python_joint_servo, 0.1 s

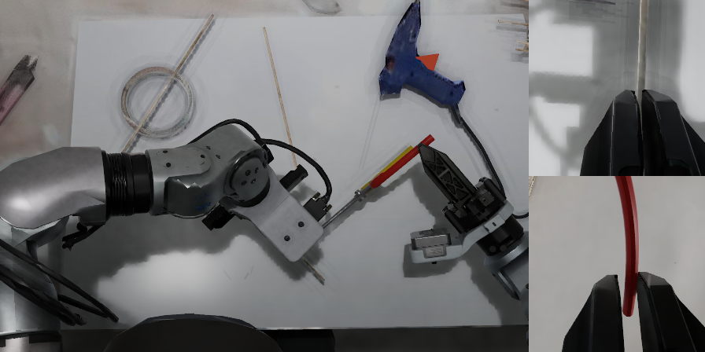R joints -2 -61 4 12 -69 -32 -46, 273 -224 129, 75 66 -1, -20 24 95, 6. L joints -93 27 -89 0 -28 28 -58, 196 -57 49, -29 -29 -91, -71 71 0, 2. Camera 143 2 846, 13 -6 -99, 2 -100 7
right.servo_j([-0.032, -1.061, 0.064, 0.209, -1.200, -0.557, -0.799])
right.gripper.move(0.006)
left.servo_j([-1.628, 0.480, -1.550, -0.001, -0.481, 0.482, -1.020])
left.gripper.move(0.002)

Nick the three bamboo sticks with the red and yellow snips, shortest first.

right.servo_j([-0.032, -1.062, 0.064, 0.208, -1.202, -0.557, -0.798])
right.gripper.move(0.000)
left.servo_j([-1.532, 0.675, -1.592, -0.192, -0.475, 0.515, -0.901])
left.gripper.move(0.000)
